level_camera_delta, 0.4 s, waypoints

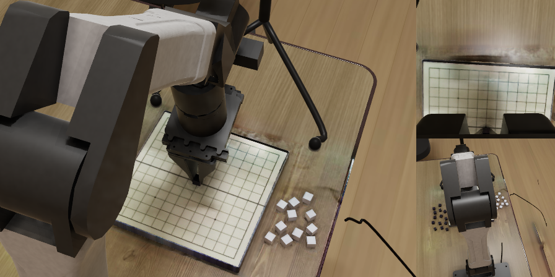R -14 661 441, 7 97 22, 94 0 -33, 8. Camera 697, 0 80 60, 100 0 0

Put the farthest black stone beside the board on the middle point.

R500506502500500500496
